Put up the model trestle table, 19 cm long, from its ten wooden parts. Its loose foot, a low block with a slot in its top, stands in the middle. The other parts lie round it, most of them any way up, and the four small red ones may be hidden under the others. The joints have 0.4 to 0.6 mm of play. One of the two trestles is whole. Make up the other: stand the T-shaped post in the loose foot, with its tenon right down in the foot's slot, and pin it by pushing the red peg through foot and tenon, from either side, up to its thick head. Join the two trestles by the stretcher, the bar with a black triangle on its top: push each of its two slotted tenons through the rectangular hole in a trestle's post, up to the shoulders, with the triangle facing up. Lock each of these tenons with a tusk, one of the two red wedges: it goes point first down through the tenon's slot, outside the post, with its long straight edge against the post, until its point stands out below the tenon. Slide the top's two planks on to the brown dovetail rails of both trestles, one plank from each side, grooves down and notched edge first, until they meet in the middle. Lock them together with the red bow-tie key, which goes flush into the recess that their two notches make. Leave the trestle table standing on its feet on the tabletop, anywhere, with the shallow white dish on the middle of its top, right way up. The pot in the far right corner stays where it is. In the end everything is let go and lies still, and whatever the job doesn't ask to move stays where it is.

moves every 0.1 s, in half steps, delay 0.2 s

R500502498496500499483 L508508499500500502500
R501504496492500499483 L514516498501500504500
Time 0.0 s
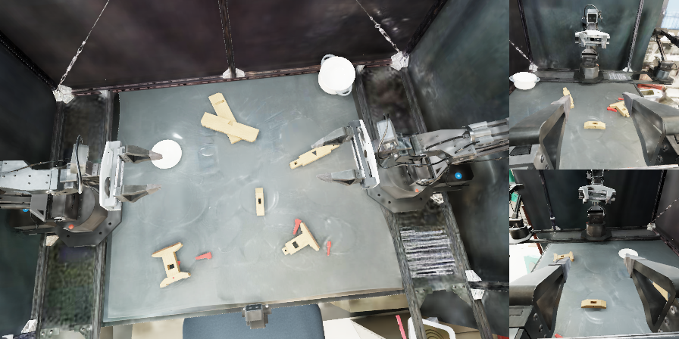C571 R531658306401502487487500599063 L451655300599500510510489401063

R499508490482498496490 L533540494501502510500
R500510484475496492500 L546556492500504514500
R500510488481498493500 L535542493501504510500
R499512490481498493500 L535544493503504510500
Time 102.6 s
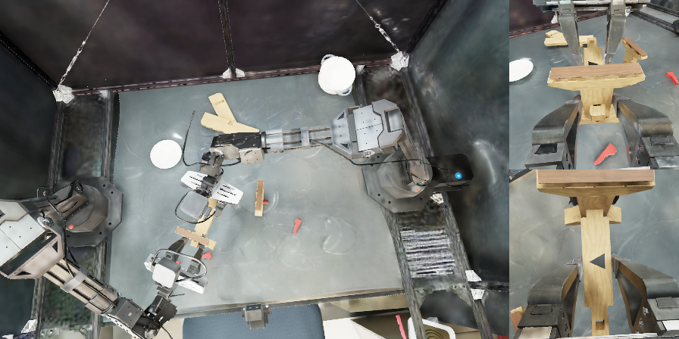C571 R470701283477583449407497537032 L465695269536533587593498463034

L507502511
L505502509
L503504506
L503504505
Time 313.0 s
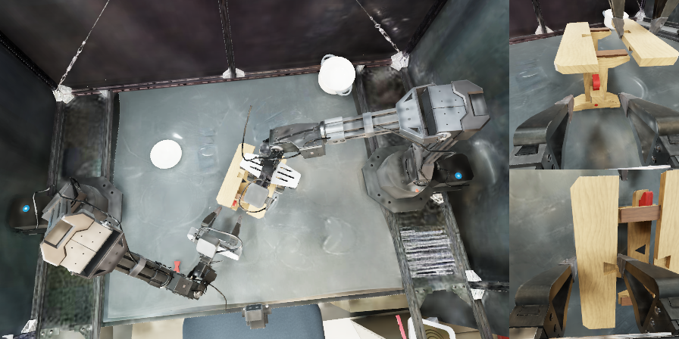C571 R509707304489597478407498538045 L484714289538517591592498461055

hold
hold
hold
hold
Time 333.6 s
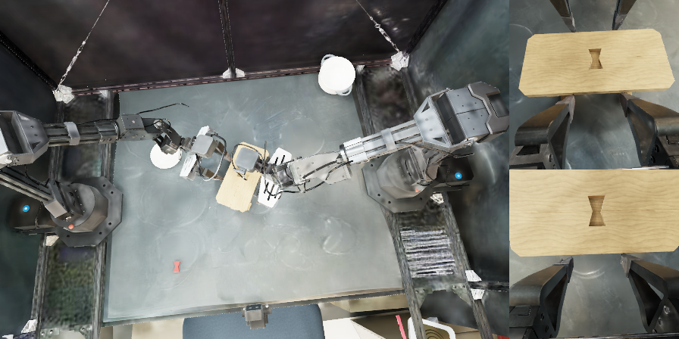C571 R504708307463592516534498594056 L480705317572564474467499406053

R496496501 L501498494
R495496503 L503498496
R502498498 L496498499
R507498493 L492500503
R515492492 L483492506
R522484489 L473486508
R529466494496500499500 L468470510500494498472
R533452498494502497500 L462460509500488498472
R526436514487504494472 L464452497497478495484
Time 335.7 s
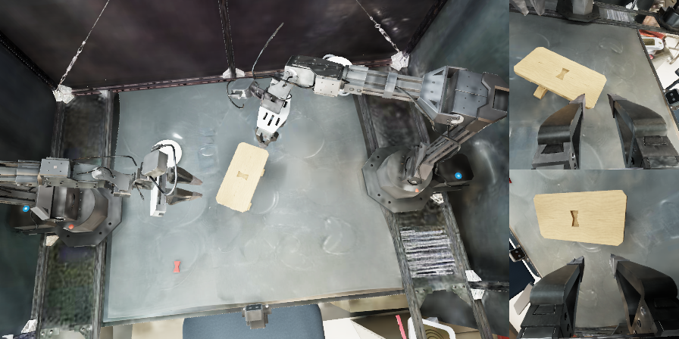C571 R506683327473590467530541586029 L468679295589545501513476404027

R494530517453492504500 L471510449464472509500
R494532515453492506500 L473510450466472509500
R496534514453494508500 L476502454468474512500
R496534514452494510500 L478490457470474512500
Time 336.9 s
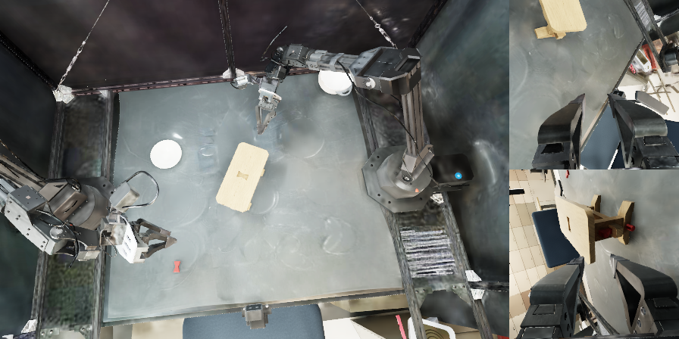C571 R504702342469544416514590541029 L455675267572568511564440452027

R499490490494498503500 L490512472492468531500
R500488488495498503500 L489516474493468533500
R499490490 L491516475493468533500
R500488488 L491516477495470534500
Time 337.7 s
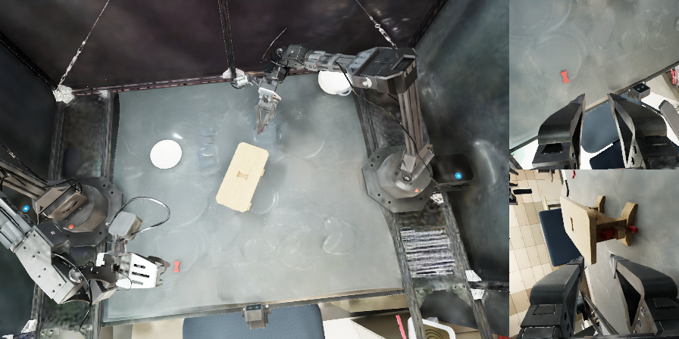C571 R503701342468540414512592538029 L449680253533592519594469487027

R501498496 L493522489499470534500
R501498496 L495528493502472533500
R498496498 L500542502503478525500
L501554508502482516500
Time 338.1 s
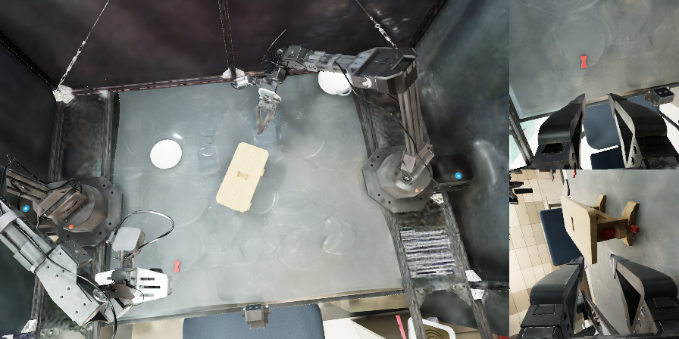C571 R503702341468539414512592537029 L446684246510598520599490502027

L505570521503488508500
L506582529503492505500
L506562533506494503500
L506558531506494503500
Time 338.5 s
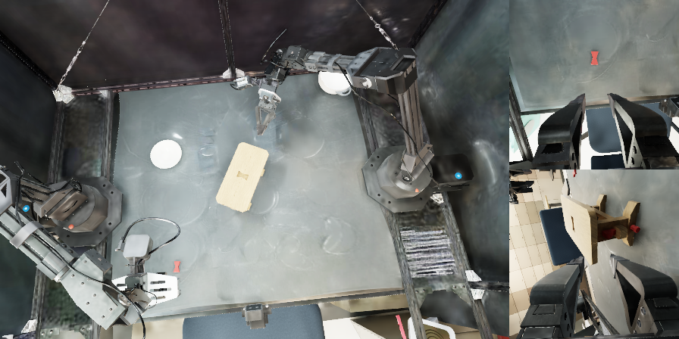C571 R503701341468539414512592537029 L445693245500598519600499509027

L504558531506494501500
L504560531504494501500
L504540529504494501500
L504534531504494501500
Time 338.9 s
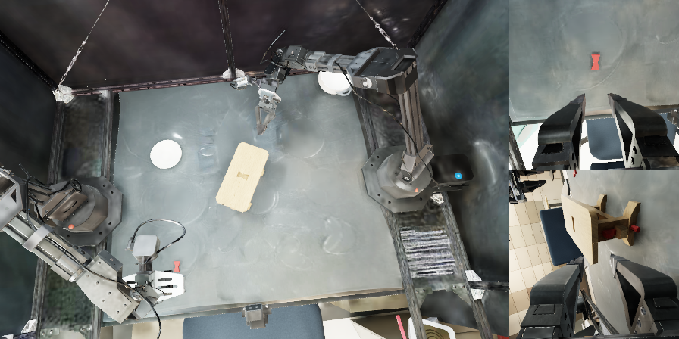C571 R503701341468539414512592537029 L445703245499598519600499510027

L502534531506496501500
L502534531506496503500
L502530529506496503500
L502526529506494503500
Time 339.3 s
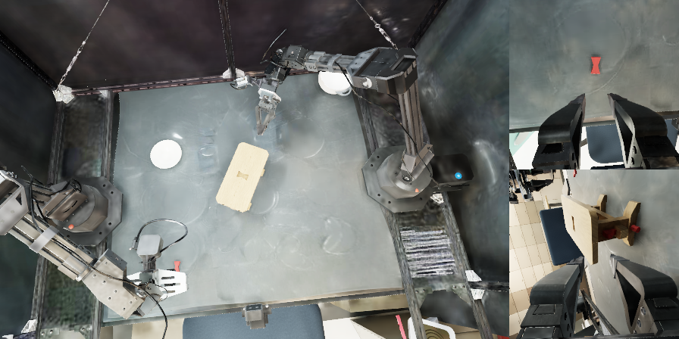C571 R503701341468539414512592537029 L445708246499598519600499510027

L502522529504496501500
L502522529504496501500
L502522529506496501500
L502520529506494503500
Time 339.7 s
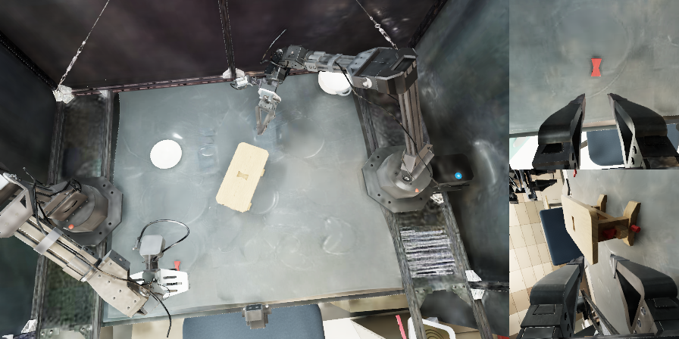C571 R503701341468539414512592537029 L445711246499598519600499510027

L502514529506494503500
L502510529506494503500
L500506528504494501500
L500506526504496501500
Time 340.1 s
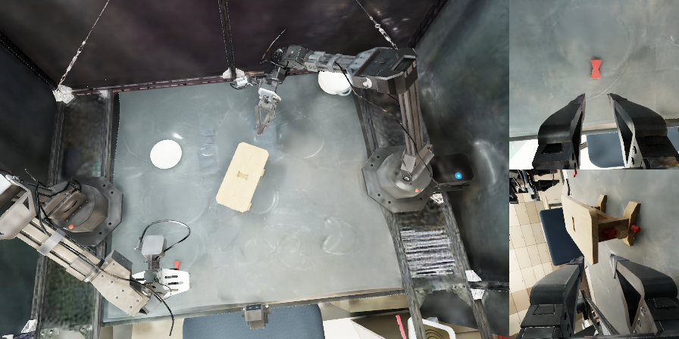C571 R503701341468539414512592537029 L445713247499598519600499510027

L500504526504496501500
L502502527504496501500
L503502519
L500500512
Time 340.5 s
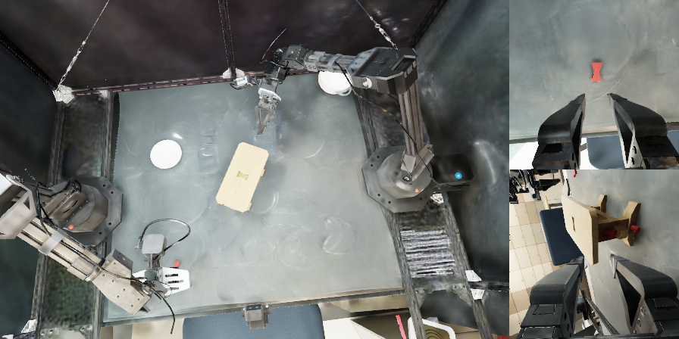C571 R503701341468539414512592537029 L445714248499598520599499511027

L499498506
hold
hold
hold
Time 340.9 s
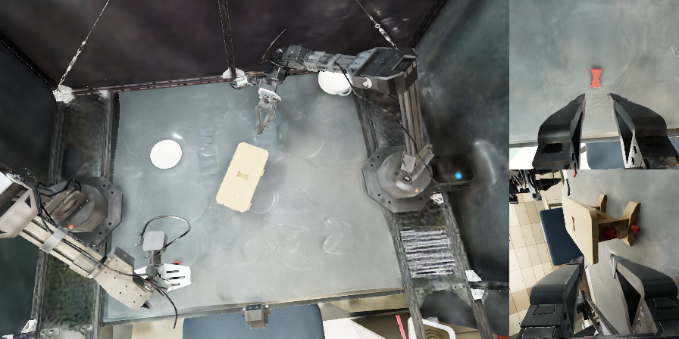C571 R503701341468539414512592537029 L445715250498598521599499512027

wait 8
R499502494 L500516502500504500500
R498504486 L501530504500508500500
R495508479 L501550508500512500500
R495512475 L501560510502514502500
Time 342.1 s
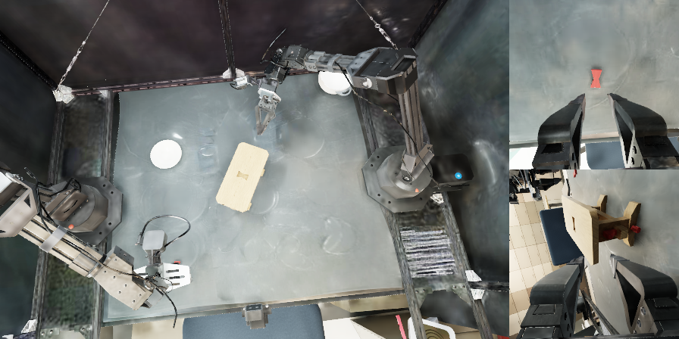C571 R503701341468539414512592538029 L445715250499598521599499511027

R495512475 L501556510502512502500
R498510484 L499538508502508502500
R499510480498500498500 L499532508
R497512479 L497528506
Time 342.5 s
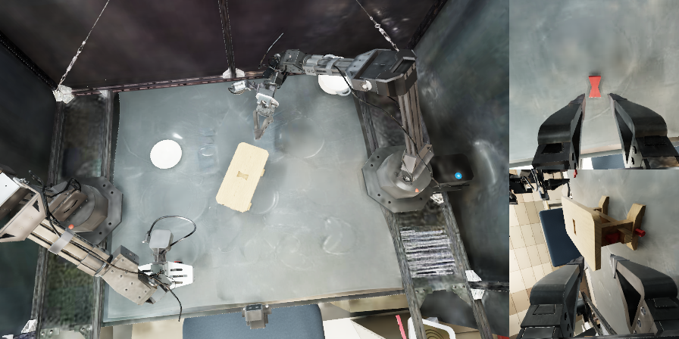C571 R502702337468539414512592538029 L446723251501598520600498505027

R495512475 L497526506
R497512477 L497524506
R499512482 L497518506
R498510484 L497512504
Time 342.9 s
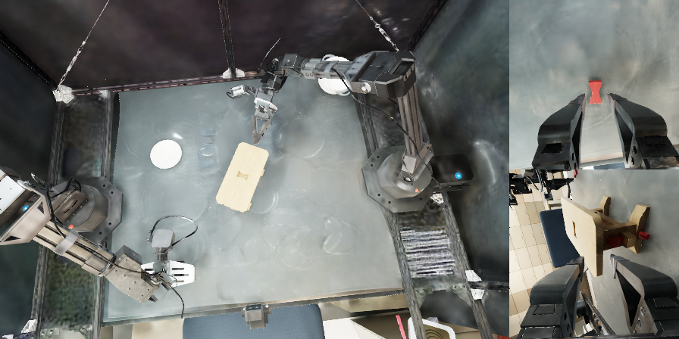C571 R500703334468539414512592537029 L446726252501598520600498504027

R498512484 L498508502
R498510486 L497508504
R500508488 L497508504
R503508492 L498508502
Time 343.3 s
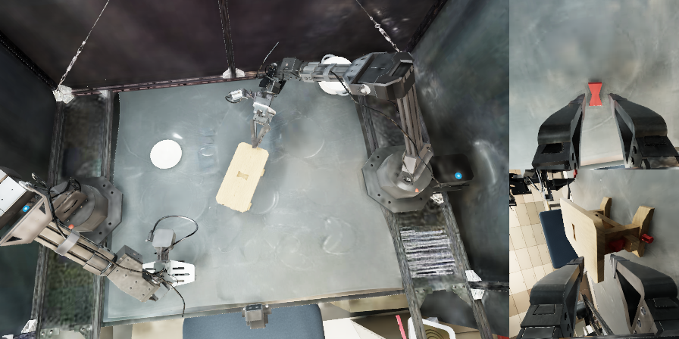C571 R499704332468539414513592537029 L446727252501598520600498504026

R505508495 L498506500
R505506497 L498504502
R505506497
R502506498
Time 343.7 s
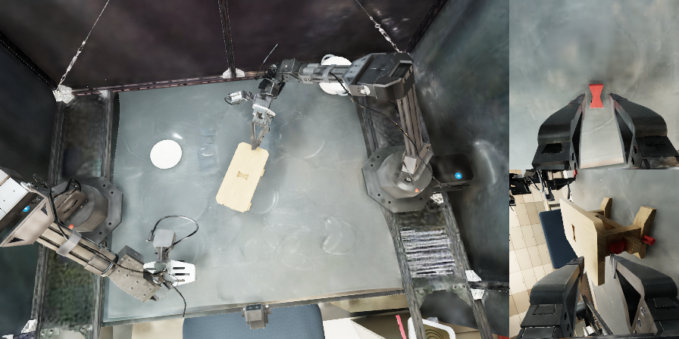C571 R499704331468539413513592537029 L446728252500598521600499504026

R503506496
R502504498
R502504498
hold
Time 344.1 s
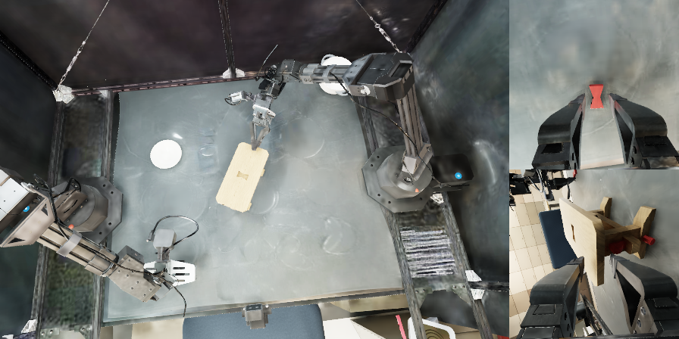C571 R499705331468539414513592537029 L446728252500598521600499503026

hold
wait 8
R500500498500500500471 L500502500500500500474
R502502498500500500471 L500500498500500500474
R500500500500500500485 L500500500500500500487
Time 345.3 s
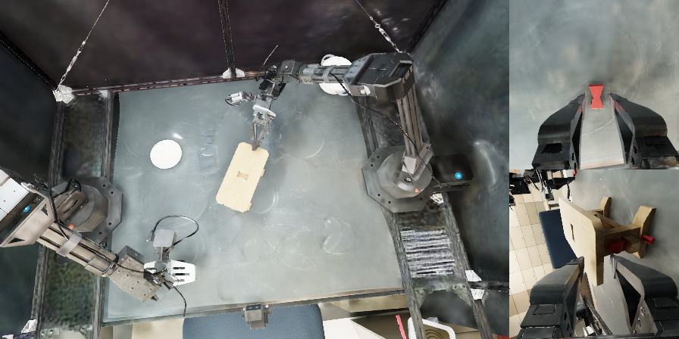C571 R500705330468539413513592537022 L446728252500598521600499503020

R500500500500500500487 L500500498500500500491
R502502500500500500487 L498502500500500500491
R500500500500500500487 L500500498500500500491
L500494500
L500486500
L504464503500498498491
L509444505499494496491
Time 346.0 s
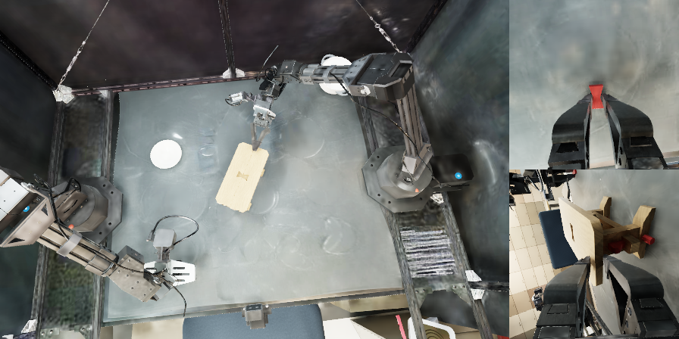C571 R500705330468539413513592537014 L446728253500598521600500503010

L522424513495488491491
L530416520493484489491
L530422520493482489491
L533424525494480487491
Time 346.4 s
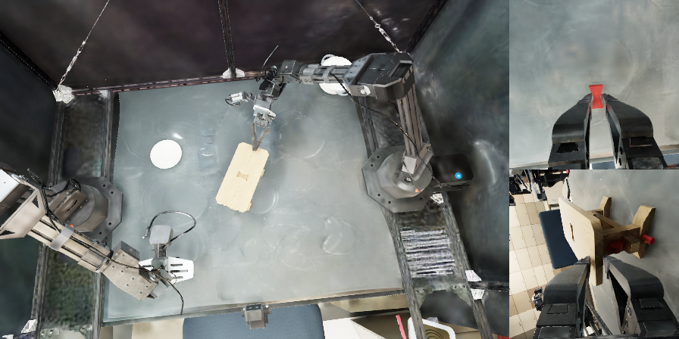C571 R500705330468539413513592537014 L446720255500598522600499507010

L537424527494478487491
L540420534494476485491
L531440524496482487491
L531442524496482487491
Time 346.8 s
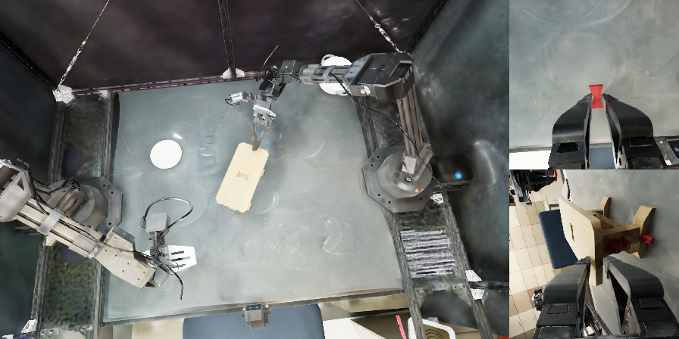C571 R500705330468539413513592537014 L451708260503598520598494519010

L537434527496478487491
L541424536496474487491
L532440529497480490491
L532442529497480490491
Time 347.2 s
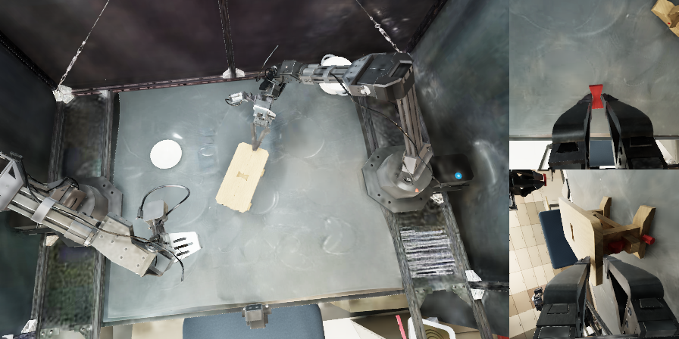C571 R500705330468539413513592537014 L455699266505598519595489531010

L536436531498476488491
L543426542498472488491
L532444531499480490491
L534444533499480490491
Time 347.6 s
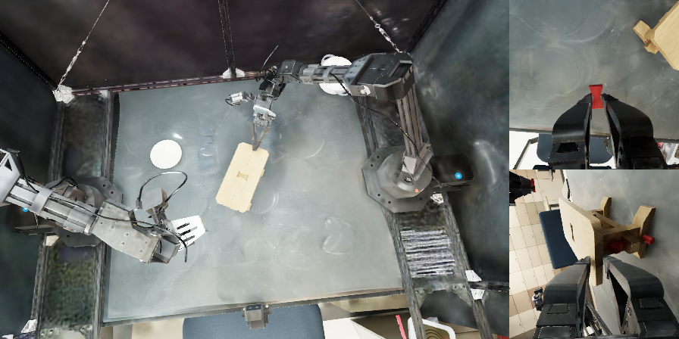C571 R500705330468539413513592537014 L460691272507598519589486543010

L539440536499476490491
L546434547499470492491
L534456533499480494491
L534458535499478496491
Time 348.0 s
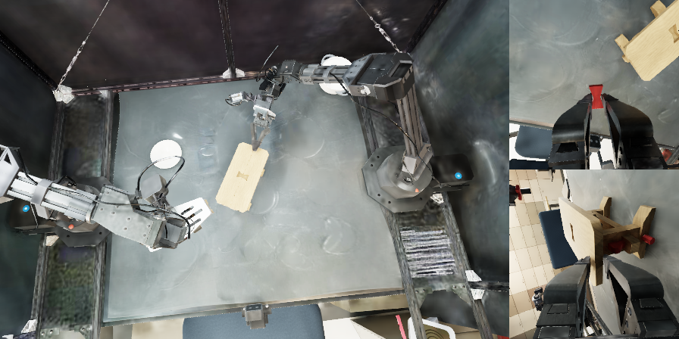C571 R500705330468539413513592537014 L465682278508598520582482555010

L539452540499474494491
L546448549501470494491
L549448555501468496491
L551452556501468496491
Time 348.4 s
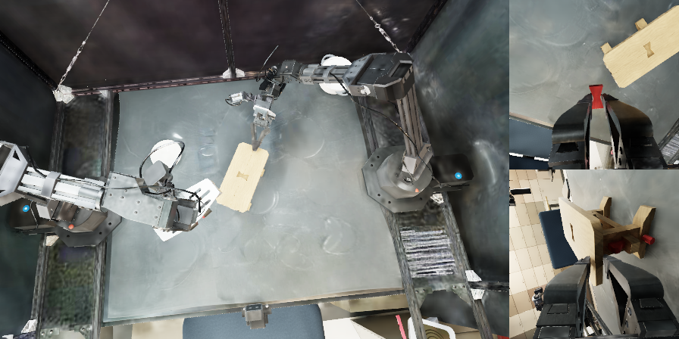C571 R500705330468539413513592537014 L471675285506597521572481566010

L547456555501470496491
L549462555501470496491
L553464558501468496491
L549466555501470496491
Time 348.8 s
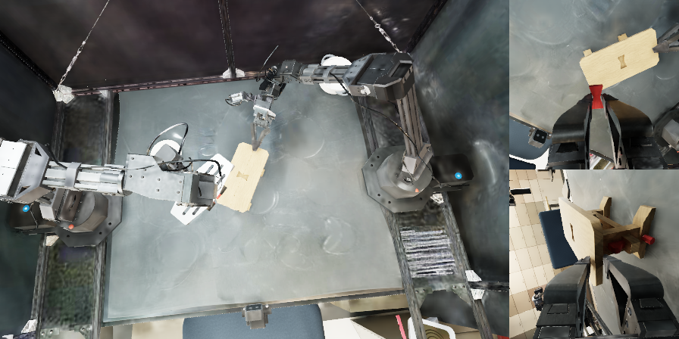C571 R500705330468539413513592537014 L479669295503597523559480578010

L548478559500468498491
L550488561501468496491
L536492545501476496491
L525508536501484496491
